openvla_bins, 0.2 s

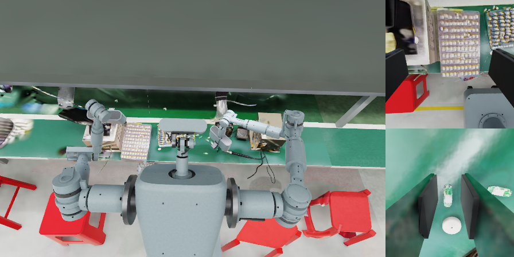R 163 131 1490, -3 52 85, -65 -66 38, 24. L -408 -27 1205, -1 22 98, 100 6 -1, 88. Camera 1359, 2 -52 -85

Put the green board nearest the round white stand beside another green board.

127 129 131 128 128 128 66 128 128 128 128 128 128 254
